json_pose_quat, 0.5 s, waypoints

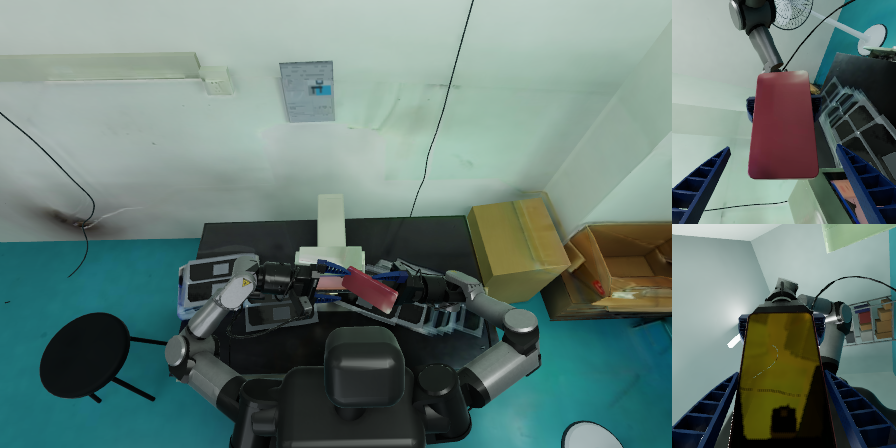R 319 -81 392, -6 95 32, -32 28 -90, 83. L 324 10 418, -2 -96 -29, -33 28 -90, 102. Camera -83 11 1365, 55 1 -84, -3 -100 -3
{"right": {"position": [0.319, -0.081, 0.392], "rotation": [0.798, -0.579, 0.071, 0.151], "gripper": 0.083}, "left": {"position": [0.324, 0.010, 0.418], "rotation": [0.106, 0.127, -0.793, 0.586], "gripper": 0.102}}

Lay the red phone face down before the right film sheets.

{"right": {"gripper": 0.066}, "left": {"position": [0.332, -0.040, 0.400], "rotation": [0.106, 0.126, -0.793, 0.586]}}
